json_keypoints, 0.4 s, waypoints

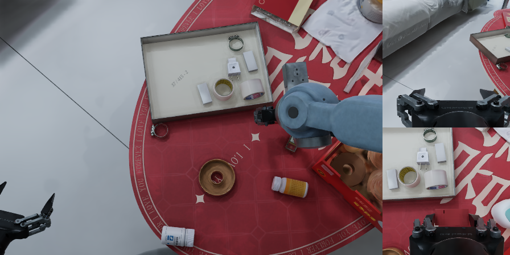R 456 -190 71, 25 2 -97, 8 -100 0, 63. L 299 330 129, 77 -22 -59, -25 -97 3, 104. Camera 163 4 1101, 25 -1 -97, -2 -100 0
{"right": {"points": [425.9, -191.7, 187.4, 452.6, -148.3, 71.1, 459.0, -231.2, 71.4]}, "left": {"points": [206.2, 356.5, 200.4, 283.2, 270.1, 131.1, 314.7, 389.5, 127.3]}}

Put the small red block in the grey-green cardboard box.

{"right": {"points": [530.5, -69.0, 199.6, 559.8, -45.9, 83.6, 563.1, -88.2, 83.8]}}
